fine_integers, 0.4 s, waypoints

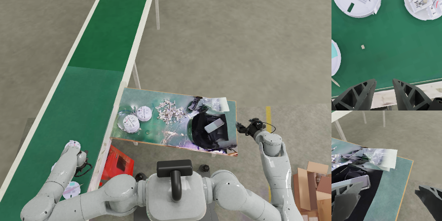R 389 -442 219, 80 15 -58, 16 -99 -3, 79. L 220 524 77, 7 18 -98, 93 -36 0, 22. Camera -105 27 1299, 49 -1 -87, -5 -100 -2
38938,-44155,21934,-26990,-2014,-13944,7880,21962,52429,7709,-24900,-17132,-2422,2233

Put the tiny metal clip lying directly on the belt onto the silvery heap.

38916,-44150,21909,-26990,-2019,-13953,7880,20026,57092,5892,-23833,-18746,-1963,2203
